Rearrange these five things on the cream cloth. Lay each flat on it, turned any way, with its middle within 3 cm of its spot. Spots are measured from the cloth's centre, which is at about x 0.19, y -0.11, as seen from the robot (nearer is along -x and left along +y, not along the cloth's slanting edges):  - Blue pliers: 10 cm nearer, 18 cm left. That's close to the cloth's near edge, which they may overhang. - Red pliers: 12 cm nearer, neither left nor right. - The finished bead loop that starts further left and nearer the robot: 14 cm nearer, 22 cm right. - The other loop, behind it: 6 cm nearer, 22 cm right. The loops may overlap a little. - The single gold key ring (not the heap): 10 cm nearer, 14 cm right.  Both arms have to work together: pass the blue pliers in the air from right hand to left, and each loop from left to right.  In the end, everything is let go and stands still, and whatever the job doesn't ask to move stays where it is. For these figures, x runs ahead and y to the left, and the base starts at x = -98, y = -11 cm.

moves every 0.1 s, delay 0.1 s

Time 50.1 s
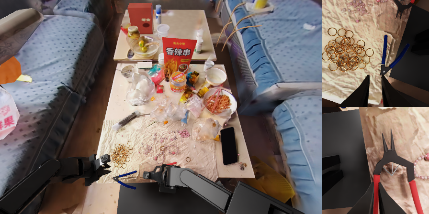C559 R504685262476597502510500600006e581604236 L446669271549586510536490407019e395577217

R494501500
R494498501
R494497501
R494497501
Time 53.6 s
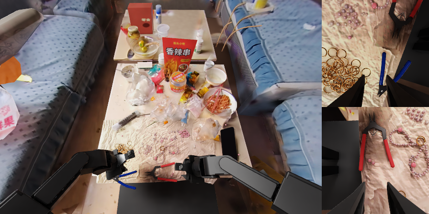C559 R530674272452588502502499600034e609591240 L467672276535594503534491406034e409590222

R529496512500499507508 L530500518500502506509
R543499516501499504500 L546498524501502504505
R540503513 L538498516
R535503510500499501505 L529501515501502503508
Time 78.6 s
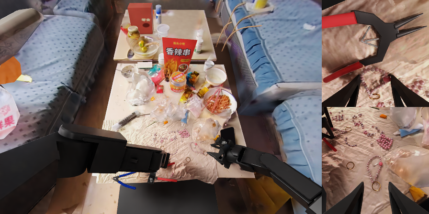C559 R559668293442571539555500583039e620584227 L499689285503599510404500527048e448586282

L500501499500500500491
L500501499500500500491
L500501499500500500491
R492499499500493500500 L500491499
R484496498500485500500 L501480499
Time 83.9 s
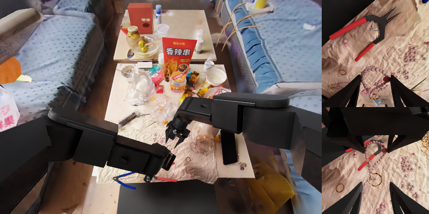C559 R513666297463572441416500554043e568573296 L504669283505599510415499553048e444578289

R494507490
R495506490
R496505492
R497505493
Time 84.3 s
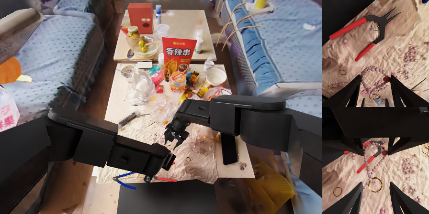C559 R512667295462571441416500554043e567574295 L504669283505599510415499553048e444578289

R498504494
R498503493
R498503493499501501492
R498503493499501501492
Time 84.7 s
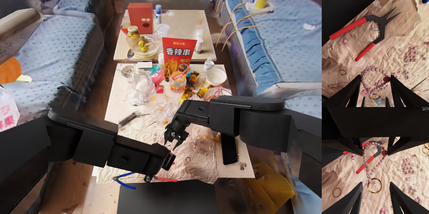C559 R511668295462572441416500554040e566574295 L504669283505599510415499553048e444578289

R498502493499501501490
R498502493498501501495
R499501495498501501488
R500501498500501500490
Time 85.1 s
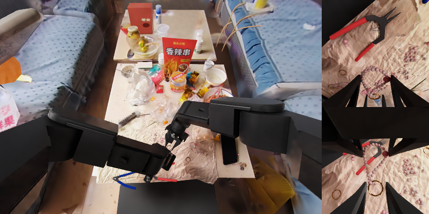C559 R511669294462571441416500554026e567575295 L504669283505599510415499553048e444578289

R500501499500501500495
R499500499500500501495
R498500499499500501495
R499500499500500500505
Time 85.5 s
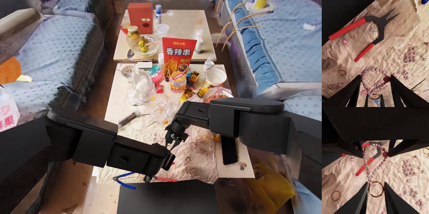C559 R511669294461571441416500555025e567575294 L503669283505599510415499552048e444578289

hold
hold
R498499499
R498499499
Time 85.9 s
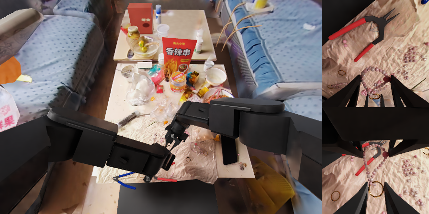C559 R511669294461571441416500555025e567575294 L503669283505599510415499552048e444578289

R498500499
hold
hold
L500500500500500499515
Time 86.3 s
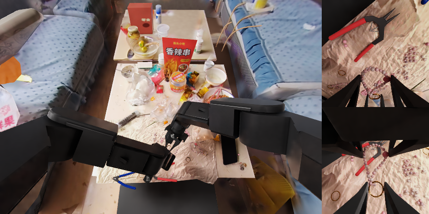C559 R511669294461571442416500555025e567575294 L503669283505599510415499552048e444578289

L500500500500500499515
L500501500500500500512
R502501501
R502501502
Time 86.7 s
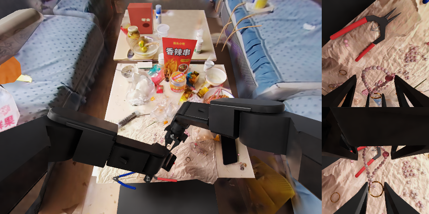C559 R510668293461571441416499555025e567575294 L504669282506599509415500553062e443578289

R501501501
R502501501
R502501501 L494496494
L489490489
R513501494500508500500 L477488488498493500500
R526501488500517499500 L467489491497487501500
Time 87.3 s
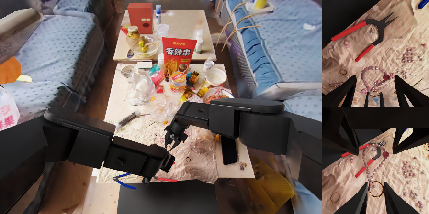C559 R509668294458572444419498558025e571576292 L500666280505599510413499550062e439578288

R527501486499512500500 L477494494497490501500
R526501485499511500500 L480495499497490500500
R517496486501514501500 L477494502496486499500
R509493489500510503500 L478496502497489500500
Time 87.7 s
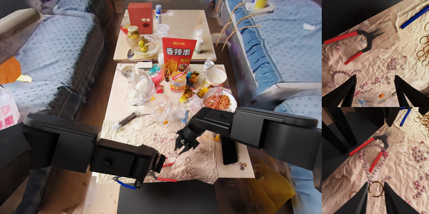C559 R519668289448572455433499575025e588580284 L490664280503600506406501535062e429577284

R525501485499511500500 L470498503497489501500
R526500487501516499500 L473496503497486500500
R517497488500511501500 L478496503498489500500
R524501486499511500500 L474497502497489501500
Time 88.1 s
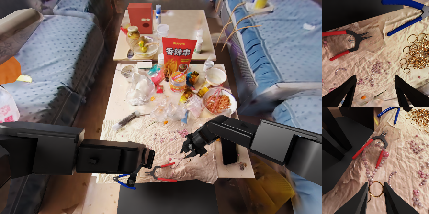C559 R531669282442573463447501585025e602582272 L478663281499600504402499519062e419575279

R524499491501516499500 L472495503496485499500
R517497491501511501500 L479496503498489499500
R528504487499511499500 L471497504498488501500
R529503495500516499500 L473496504497486499500
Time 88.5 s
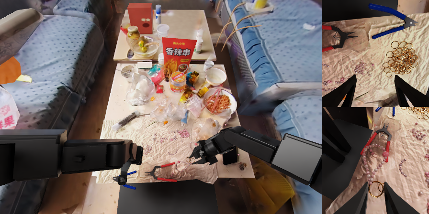C559 R538670280437573475464501593025e612582260 L469662281499600499400499502062e410573274

R519499497501511500500 L479496504498490500500
R529506494500511497500 L471497504498489501500
R528505502501516499500 L472496504497485499500
R521504499500511500500 L475497504498489500500
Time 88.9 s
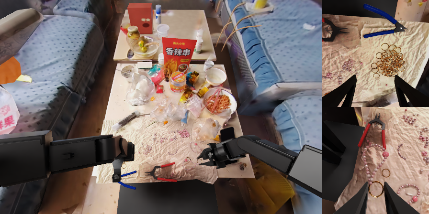C559 R546670280432573490485499599025e619581252 L460660283502600495401502485062e403571268

R530508497498512497500 L470497505498489501500
R531509504500517498500 L470497505497485499500
R527509500500511498500 L476498505498489500500
R531519494497511497500 L482501503499495502500
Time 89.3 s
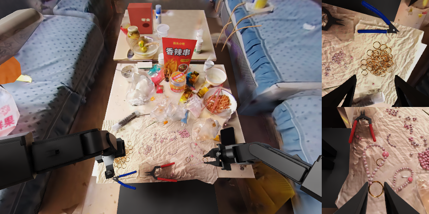C559 R555672280432574501501499600025e622580245 L450659284503600492404501470062e397568263

R528524502499516498500 L498501502
R524533499498511497500 L502500502
R513538493497504498500 L501500502
R501530497 L502500502
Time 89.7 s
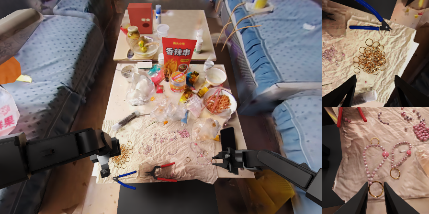C559 R564682280434574510516501599025e622581242 L448659284502600492405500470062e396567262

R499519501
R504509504
R504505503
R500503502500499499514
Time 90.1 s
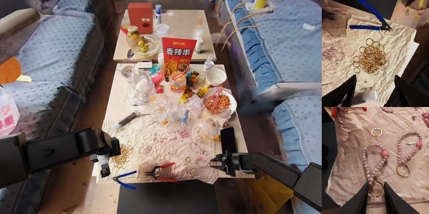C559 R564686280434575510517501599025e618584243 L448659284503600492405500469062e396567262

R500502502500499499514
R500502502500499499510
R500502503
R499502502
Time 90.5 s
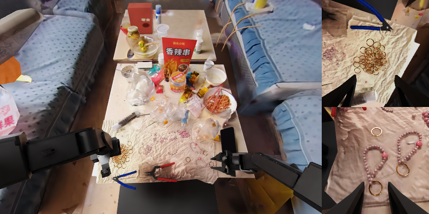C559 R564686280434575510516501599038e618584244 L449659284503600492405500469062e396567262

hold
hold
R502490499
R504479499
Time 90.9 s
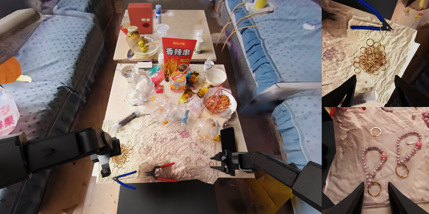C559 R564687280436576509516501599038e619583243 L449659284503600492405500469062e396567262

R505465501
R514462498
R513463496
R505474497
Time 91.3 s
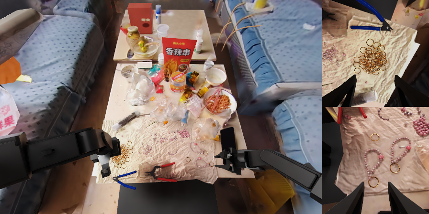C559 R568674281436576510516501599038e626578240 L449659284503600492405500469062e396567262

R503478498
R506480497
R510481496
R511484497
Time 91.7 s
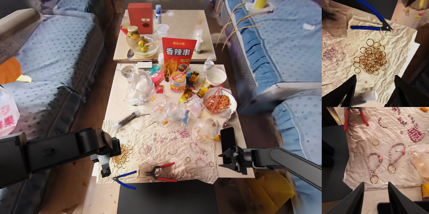C559 R570668280435575510516500599038e630573238 L449659284503600492405500469062e396567262

R506486497
R504488496
R505489497
R505489497
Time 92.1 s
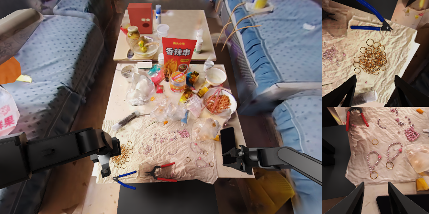C559 R571664280435575510516500599038e633570237 L449659284503600492405500469062e396567262

R505490497
R505490497
R504492497
R502494497
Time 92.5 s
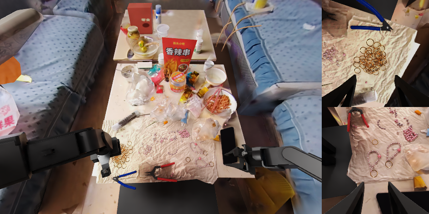C559 R573662280435575510515500599038e634568236 L449659284503600492405500469062e396567262

R501496497
R501496497
R501497497
R501496498
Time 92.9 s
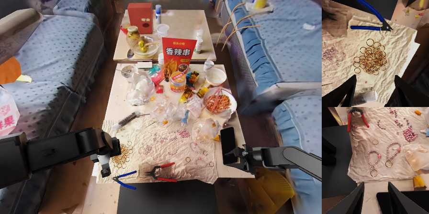C559 R573661280435575510516500599038e635568236 L449659284503600492405500469062e396567262

R502498498
hold
hold
hold
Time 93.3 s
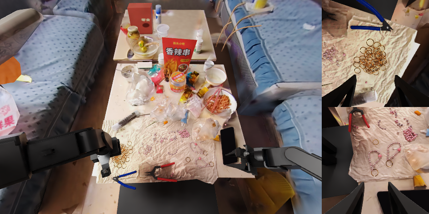C559 R573661279435575510516501599038e635567236 L449659284503600492405500469062e396567262

hold
hold
hold
hold
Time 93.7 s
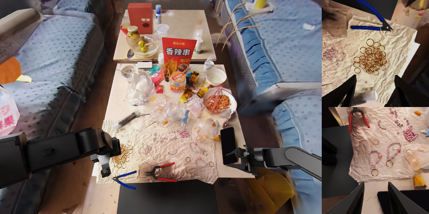C559 R573661279435575510516501599038e635567235 L449659284503600492405500469062e396567262

hold
hold
hold
hold
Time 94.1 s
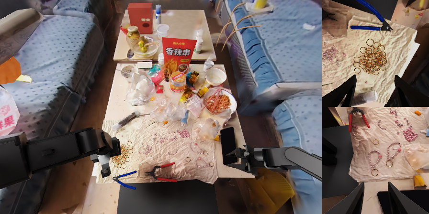C559 R573661279435575510516501599038e635567235 L449659284503600492405500469062e396567262

hold
hold
hold
hold
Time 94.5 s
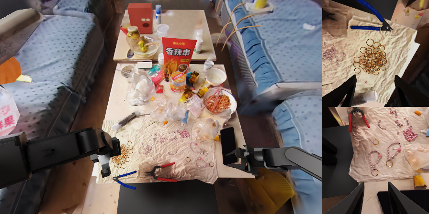C559 R573661279435575510516501599038e635567235 L449659284503600492405500469062e396567262

done
